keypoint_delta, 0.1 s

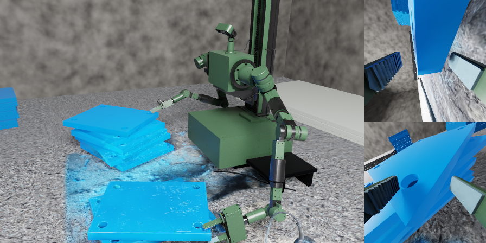R -215 720 2193, -87 37 -32, -21 31 93, 86. L 107 879 1072, -94 24 -24, 23 97 6, 78. Camera 965, 0 34 94, 100 0 0

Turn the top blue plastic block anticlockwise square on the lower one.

R500500500499501504501498496 L496503499498493502501502504
